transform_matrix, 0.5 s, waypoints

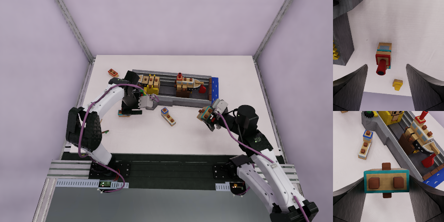R 216 -156 212, 63 73 -28, 78 -58 25, 63. L 302 225 95, 11 -12 -99, -99 -1 -11, 65. Camera -168 6 935, 48 2 -88, 2 -100 -2
right matrix: -0.017 0.779 0.626 0.216 0.374 -0.576 0.727 -0.156 0.927 0.246 -0.282 0.212; gripper: 0.063
left matrix: -0.005 -0.993 0.114 0.302 -0.993 -0.009 -0.118 0.225 0.118 -0.114 -0.986 0.095; gripper: 0.065

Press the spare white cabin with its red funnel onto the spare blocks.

right matrix: -0.024 0.778 0.628 0.216 0.370 -0.577 0.729 -0.156 0.929 0.250 -0.274 0.215; gripper: 0.022
left matrix: -0.009 -1.000 0.021 0.311 -1.000 0.009 -0.009 0.261 0.009 -0.022 -1.000 0.077; gripper: 0.064
